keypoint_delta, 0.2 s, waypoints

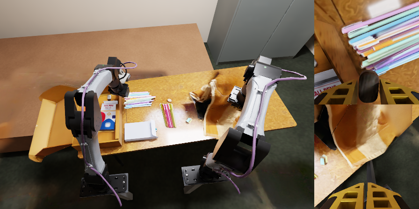R 319 616 371, 9 99 13, 83 0 -56, 0. L -203 760 548, 12 97 21, 96 -5 -28, 21. Camera 854, -2 85 53, 100 2 0

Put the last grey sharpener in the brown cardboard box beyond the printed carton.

R500500500 L467482506485501512492499501
